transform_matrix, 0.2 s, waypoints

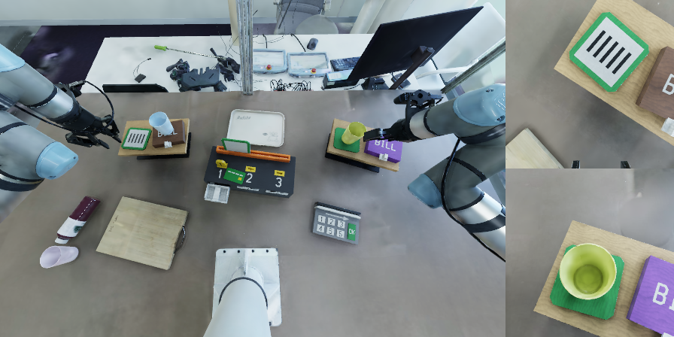R 509 -493 254, 32 -1 -95, -1 -100 1, 88. L 494 462 286, -2 2 -100, 57 -82 -2, 39. Camera 192 -36 802, 35 0 -94, -1 -100 -1
right matrix: 0.946 -0.010 0.323 0.509 -0.006 -1.000 -0.012 -0.493 0.324 0.009 -0.946 0.254; gripper: 0.088
left matrix: 0.819 0.574 -0.015 0.494 0.574 -0.819 0.017 0.462 -0.003 -0.023 -1.000 0.286; gripper: 0.039

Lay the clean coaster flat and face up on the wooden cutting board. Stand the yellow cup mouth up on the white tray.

right matrix: 0.941 -0.021 0.337 0.512 -0.019 -1.000 -0.009 -0.477 0.337 0.003 -0.942 0.256
left matrix: 0.682 0.731 -0.011 0.504 0.731 -0.682 0.006 0.346 -0.003 -0.012 -1.000 0.284; gripper: 0.040
